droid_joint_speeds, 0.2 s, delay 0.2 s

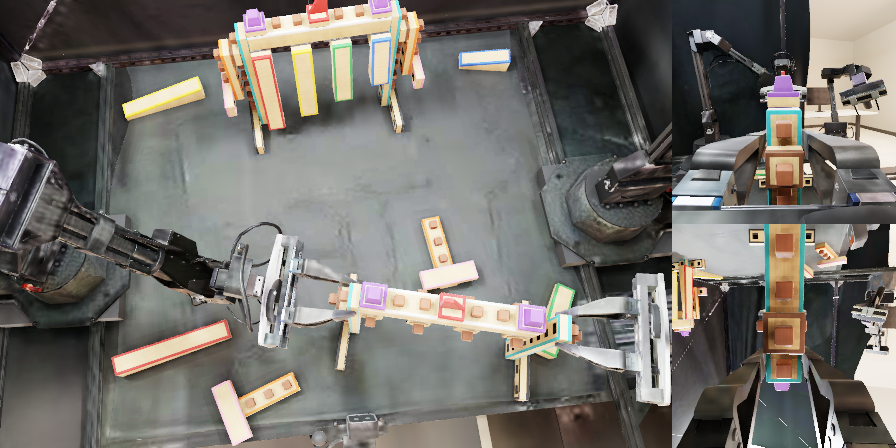R joints 90 -7 40 -69 92 125, -218 -262 240, 24 93 -29, -97 25 0, 31. L joints -18 16 47 -3 -78 3, -145 3 230, -26 -92 29, -96 26 -1, 31. Camera -273 25 910, 32 -2 -95, -11 -99 -1

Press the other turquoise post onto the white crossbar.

[-0.07, 0.01, 0.01, -0.05, 0.00, 0.02, 1.00, 0.00, 0.00, 0.00, 0.00, -0.01, 0.00, 1.00]
